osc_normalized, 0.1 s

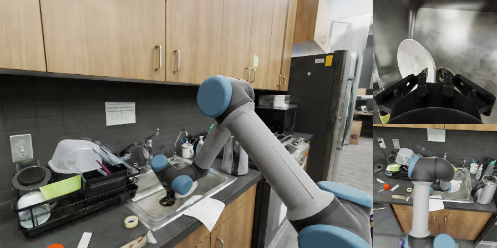R 630 113 51, 29 -50 -82, -41 70 -58, 40. Camera -104 608 579, 79 -60 -17, -60 -80 2

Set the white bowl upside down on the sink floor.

[0.002, -0.003, -0.004, 0.000, 0.000, 0.000, 0.06]
